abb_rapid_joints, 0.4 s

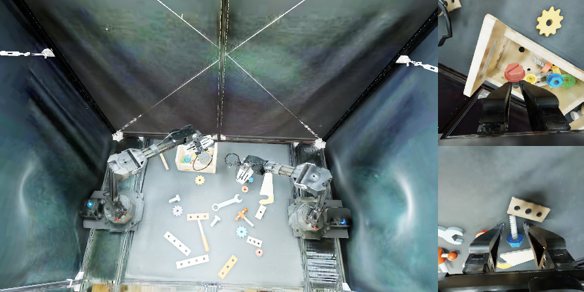R joints -34 17 21 0 54 -1, 203 -161 14, -2 -4 -100, 85 -53 1, 37. L joints 41 23 -8 -7 67 105, 303 81 100, -1 -17 -98, -45 88 -15, 10. Camera -213 -5 1246, 44 0 -90, 3 -100 2
T_ROB_R: MoveAbsJ [-34.0,17.4,20.6,0.4,53.7,-1.1], vmax, fine, tool0;
T_ROB_R: g_MoveTo 37.2;
T_ROB_L: MoveAbsJ [40.8,23.3,-7.6,-7.4,66.9,105.3], vmax, fine, tool0;
T_ROB_L: g_MoveTo 9.9;

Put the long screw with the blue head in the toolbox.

T_ROB_R: MoveAbsJ [-33.9,17.5,20.7,0.3,53.4,-1.0], vmax, fine, tool0;
T_ROB_R: g_MoveTo 0.0;
T_ROB_L: g_MoveTo 0.0;
